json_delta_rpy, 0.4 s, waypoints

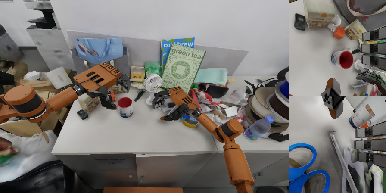R 547 -98 47, -31 49 -81, -94 -3 34, 66, tips -132 -48 136, -169 -123 131, -144 -151 130, -123 -178 113. L 533 146 171, -11 3 -99, 99 11 -10, 92, tips -133 47 138, -184 152 124, -160 181 123, -132 205 111. Base. Head 0 46. Camera 85 1 664, 69 0 -72, 1 -100 1

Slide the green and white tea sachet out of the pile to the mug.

{"right": {"position": {"x": -3.1, "y": 1.5, "z": -0.1}, "rotation": {"roll": -0.2, "pitch": 0.6, "yaw": 0.2}, "thumb": {"thumb_x": 0.2, "thumb_y": -1.1, "thumb_z": -0.8}, "index": {"index_x": 0.1, "index_y": 0.1, "index_z": 0.0}, "middle": {"middle_x": 0.5, "middle_y": 0.4, "middle_z": 0.1}, "ring": {"ring_x": -0.2, "ring_y": -0.1, "ring_z": -0.4}}, "left": {"position": {"x": 0.0, "y": -0.2, "z": 0.2}, "rotation": {"roll": -0.1, "pitch": 0.0, "yaw": 0.0}, "thumb": {"thumb_x": 0.1, "thumb_y": -1.3, "thumb_z": 0.8}, "index": {"index_x": -0.2, "index_y": 0.2, "index_z": -0.1}, "middle": {"middle_x": 0.7, "middle_y": -0.6, "middle_z": 0.4}, "ring": {"ring_x": -0.6, "ring_y": 0.6, "ring_z": -0.4}}, "head": {"pan": 0.0, "tilt": -0.1}}
